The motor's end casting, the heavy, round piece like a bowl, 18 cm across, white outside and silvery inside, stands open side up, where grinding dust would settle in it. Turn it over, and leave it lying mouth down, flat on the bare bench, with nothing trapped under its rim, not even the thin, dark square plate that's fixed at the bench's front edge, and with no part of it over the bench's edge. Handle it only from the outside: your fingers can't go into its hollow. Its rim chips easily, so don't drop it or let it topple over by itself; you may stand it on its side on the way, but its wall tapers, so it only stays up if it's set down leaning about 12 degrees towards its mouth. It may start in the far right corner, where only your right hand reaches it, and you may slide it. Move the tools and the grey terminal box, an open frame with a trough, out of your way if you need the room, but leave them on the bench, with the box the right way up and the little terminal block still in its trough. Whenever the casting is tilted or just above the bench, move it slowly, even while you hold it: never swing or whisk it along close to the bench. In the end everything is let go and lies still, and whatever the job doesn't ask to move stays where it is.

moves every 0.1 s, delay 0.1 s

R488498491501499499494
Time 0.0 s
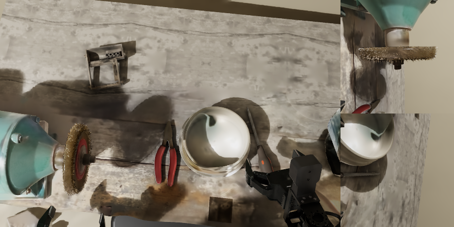C573 R558698289483558579598502519108e582690173 L449697259514527595599500486107e438653125

R477496482502497499494
R481499485501497500495
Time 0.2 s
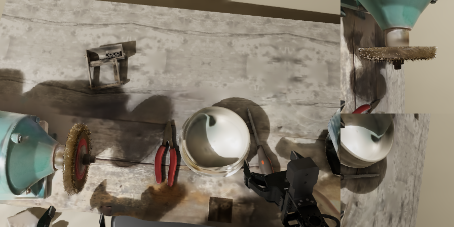C573 R557697288484558580598501519106e582690172 L449697259514527595599500486107e438653125

R481502485499499499493e511493491
R475500482499499499494e511494493
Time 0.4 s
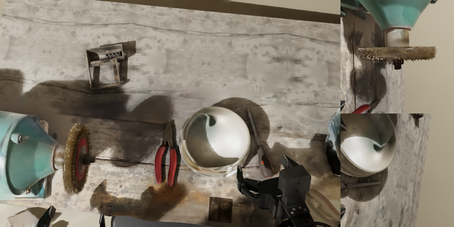C573 R552697284481557580598501522102e582689168 L449697259514527595599500486107e438653125

R481500487
R482503490497500500492
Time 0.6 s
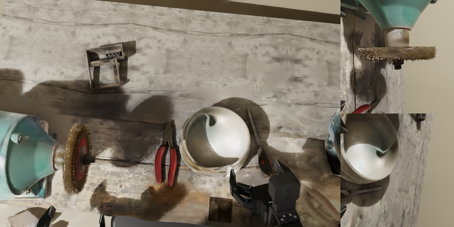C573 R548697281483557580598500521097e585687167 L449697259514527595599500486107e438653125

R480505490496502499493
R476501492497501500495e488507511
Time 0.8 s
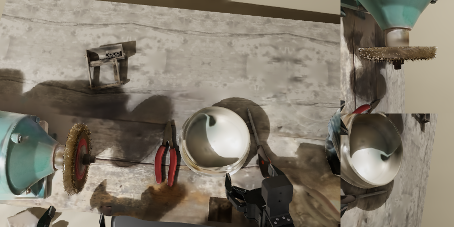C573 R544698278484560578598500521092e582688168 L449697259514527595599500486107e438653125

R486501496e501504510
R490502498498500500494
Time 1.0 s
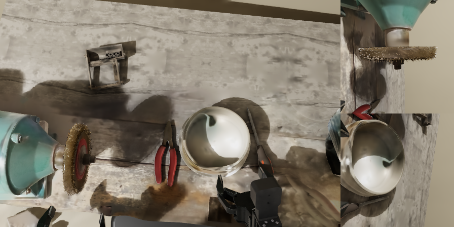C573 R540699276484562577598500520089e580690169 L449697259514527595599500486107e438653125

R490503497497501499494
R488502497498501500495
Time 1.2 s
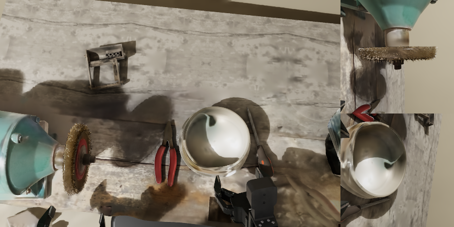C573 R539699276485563576598499520088e579690170 L449697259514527595599500486107e438653125

R490501498498501500500e498503507
R492502498e502502508
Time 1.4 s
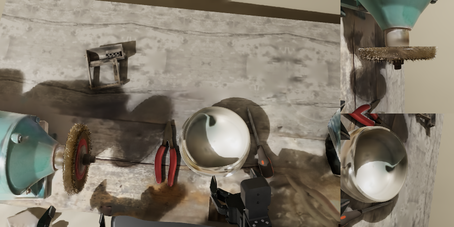C573 R536700275486565575598500519083e575691172 L449697259514527595599500486107e438653125

R495502500499500500500
R494502498499501500500
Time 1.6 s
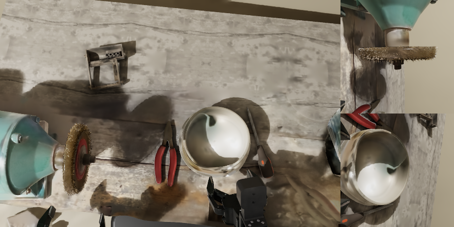C573 R534700275486565574598500518083e575692173 L449697259514527595599500486107e438653125

R494502498498501500500
R494502499e501502508
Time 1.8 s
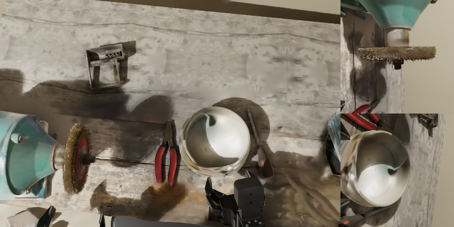C573 R534700274487566574598500517083e574692173 L449697259514527595599500486107e438653125

R497500501e508501507
hold
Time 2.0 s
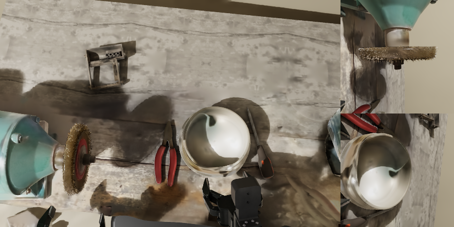C573 R532701274487567573599500517083e574692174 L449697259514527595599500486107e438653125

hold
hold
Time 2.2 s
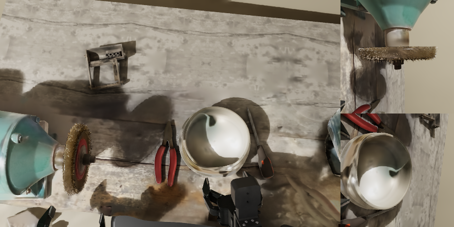C573 R532701274487567573598500517083e575692175 L449697259514527595599500486107e438653125

R500514498499500500500 L503499497499503498500
R501529496497500499500 L506498494498506496500
R502535492495499498500 L505498494497505497500e468487502
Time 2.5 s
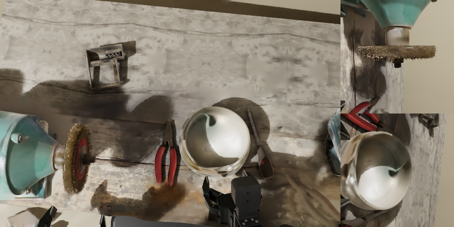C573 R532704274487567573599501517083e579691174 L450697258517527595598497483107e436652125

R500531498e530491501 L506498493497506497493e461484504
R499529504e527493506 L511497490497510496493
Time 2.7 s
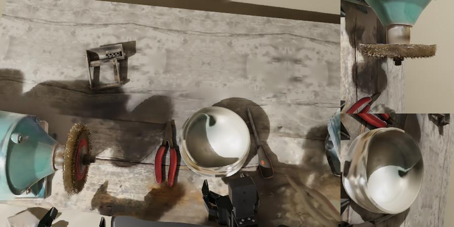C573 R533710274487569571599500517083e584689173 L451696257521528594598494480107e430649125

R498522505 L510496490496509495491
R498513506 L509495491496508495495
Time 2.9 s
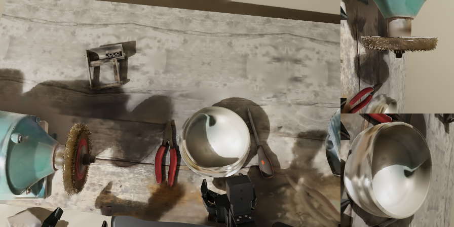C573 R533715274488569571599500517083e589688173 L453696255527529592596491474103e426647126

R499506507 L510495491496509495494e479486504
R499504507 L510495491496509495495e478486505
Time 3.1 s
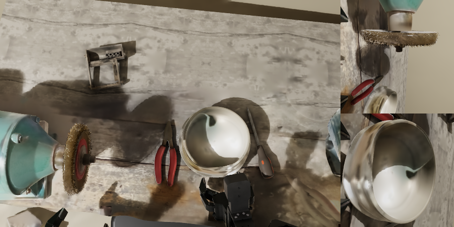C573 R532718276487570570598500517083e589688175 L456694253536531588593485468098e422644126

R499501508 L511495491496509495493
R499500508 L511494492496508495495
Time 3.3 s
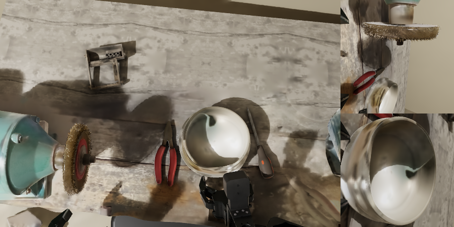C573 R532719277488570571598500517083e589689176 L458693251543532585590480462094e418641127

R499500512500499500500 L511493494496508495492
R499500516499498500500e499505520 L512493494496509494494
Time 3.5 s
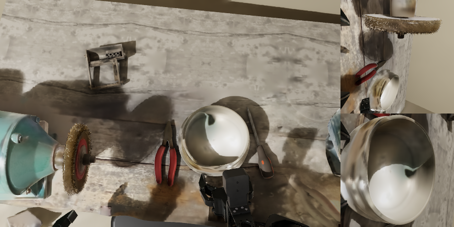C573 R532719278488570571598500517083e588689177 L460693250547532582588476459091e416640127

R499499521 L513492496497509495491
R500498525499499499500 L513491497497508495494e478495513
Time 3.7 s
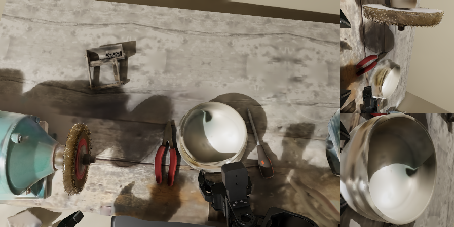C573 R531719282486571569598500519083e588691182 L463691249556532577583469453086e412638129

R499499525498498499500 L515488499496509495491e475497516
R498497526e500503532 L516489500496509495493
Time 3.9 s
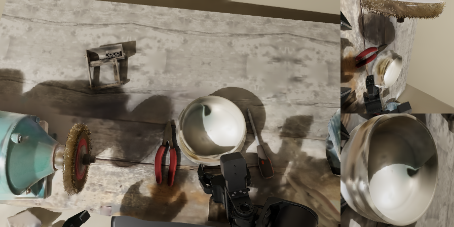C573 R531720286486572568598500521083e586692187 L466689248561532572578464449081e408638132

R497498526500498500500e503500532 L518486505498510496489
R497499525499497499500 L519485507498510496492
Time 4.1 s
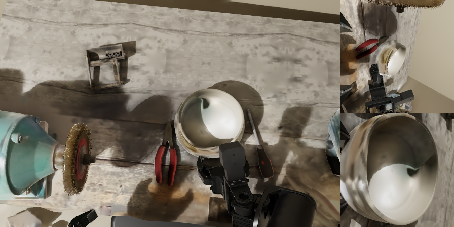C573 R530719290485572567598500521083e586693192 L469687248566532568575460447077e405638134

R496499524 L520482512499510497486
R495497525499499500500e502497531 L520481516499510498490e466513544
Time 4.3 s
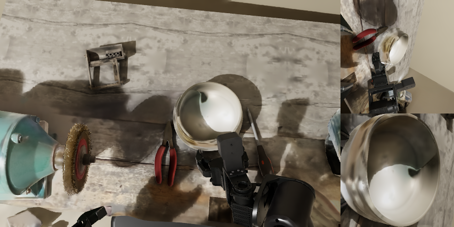C573 R530720296484573566597499524083e585693199 L474684249573531561568455442068e398641141

R494498524499498500500e506494533 L519479520500509500485e464511553
R496498525499497499500 L518481522501508502489
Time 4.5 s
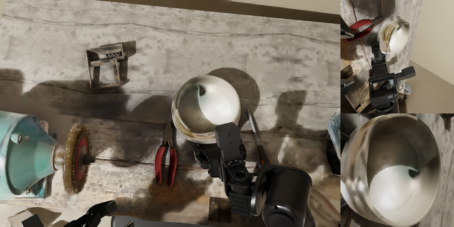C573 R529720299483574565597500524083e585692204 L477681252577530557564453439062e393643148

R494499524 L515482525502507503485
R493498524499498500500 L513483526502506504490
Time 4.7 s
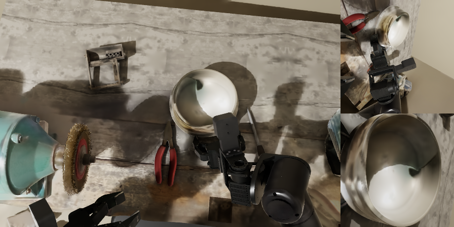C573 R528720305483575564596500527083e585691211 L482676257580531551560453435051e385645162

R492499523499497500500e502491529 L511484528502505505485
R492498523499498500500e504488530 L509485529502503506489
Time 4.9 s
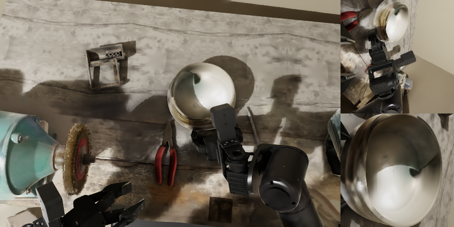C573 R527720309482575563596500528083e584691215 L484674261581533549559454433045e381645172

R494499519499498499500 L506487530502502508485
R495498516 L505488530502502509489
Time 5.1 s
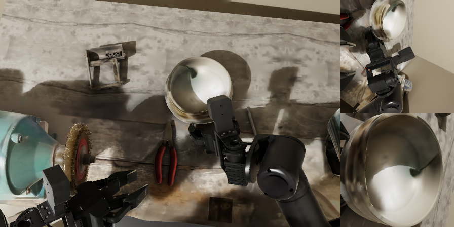C573 R525720313481576562596501529083e585688221 L486671267581535547559457432036e377639185

R498489503499499499491 L502491532502500510484
R502480491498499499491e503495508 L500494533502500510489
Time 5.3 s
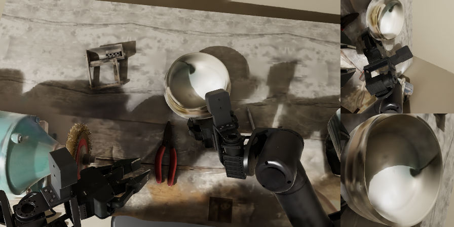C573 R524719316481577561595500530082e585687225 L487667275578541547561462431025e375625201

R505471488505495497486e521492502 L500497532503500511487
R510469488513491493491 L499498533503500512492
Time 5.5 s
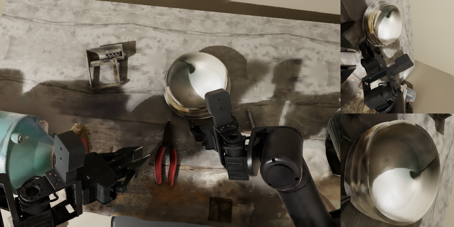C573 R525714314481577561595499532074e586686226 L487667281575546548564468430016e377613210

R504469489514489492487 L500502529502501511493
R501471492513488492491 L500503529503501511500
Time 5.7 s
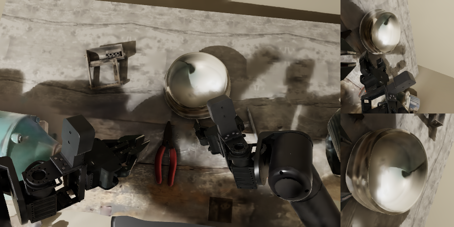C573 R526707312480572567592491538067e592684225 L487667288571551548566474430009e381605218

R497471500511487492486e527477515 L500506527503501511500
R496472506510486491490e525472523 L500507526503501511500
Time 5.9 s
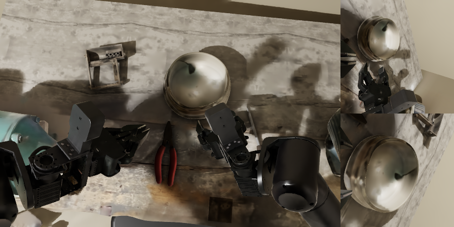C573 R526702311477567571588482545059e597681226 L487667293567556549568481429004e385600224

R494473512509485490486 L499509523502502511496
R494475515508485489490 L499509522502502511500
